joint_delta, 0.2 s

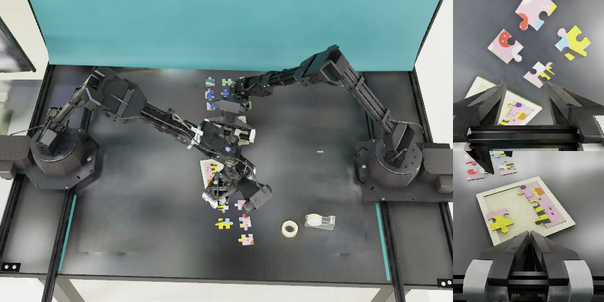R joints -28 50 -6 -117 -84 45, 41 10 15, -89 21 -41, 23 97 1, 0. L joints -13 36 -10 0 66 31, -101 -10 32, 1 4 -100, -73 68 2, 45. Camera -773 -23 1254, 56 1 -83, 3 -100 0

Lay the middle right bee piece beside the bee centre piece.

R498504505490510504500 L578491487497508293501
